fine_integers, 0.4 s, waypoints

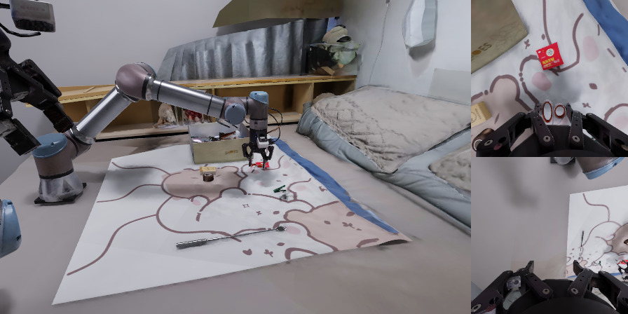R 379 -371 421, 48 0 -88, 1 100 0, 88. L 813 346 59, 0 0 -100, 88 -47 0, 58. Camera 570 -731 522, 12 93 -36, 99 -13 0
37858,-37079,42058,94,26387,45,8753,81327,34585,5917,-26927,-16177,8,5814

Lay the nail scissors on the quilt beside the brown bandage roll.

37858,-37081,42061,95,26387,45,8760,69639,33164,5665,-26293,-17196,5,1862
